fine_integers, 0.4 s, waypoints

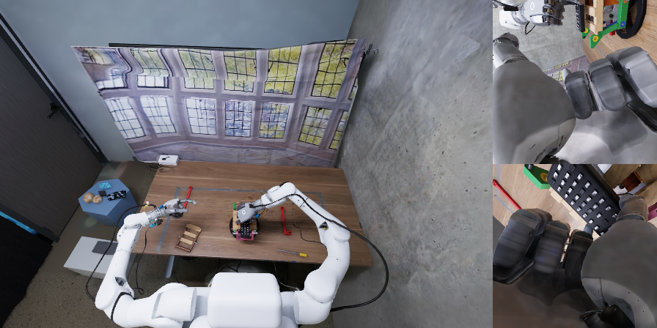R 444 8 176, 30 1 -95, 6 -100 1, 50, tips -58 -139 234, -55 -200 234, -23 -147 130, -4 -151 127, 16 -156 123. L 452 301 281, -34 -94 -3, 79 -27 -56, 75, tips -78 124 224, -79 213 224, -30 149 127, -9 149 125, 11 154 120. Camera -87 5 1293, 65 0 -76, 2 -100 1
44399,759,17588,31011,890,4760,4993,-5811,-13938,23380,-5482,-20046,23413,-2272,-14706,13012,-427,-15124,12741,1567,-15593,12339,45223,30103,28122,12165,15632,-18340,7520,-7781,12373,22407,-7861,21342,22361,-3011,14886,12723,-915,14923,12495,1053,15432,12016

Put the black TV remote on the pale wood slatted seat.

44302,772,16308,31047,834,4746,325,-5845,-13862,23383,-5488,-20061,23413,-2272,-14706,13012,-424,-15117,12748,1567,-15593,12339,45225,30111,28113,12172,15630,-18335,7759,-7782,12412,22411,-7832,21264,22374,-3012,14887,12722,-915,14923,12494,1053,15432,12016
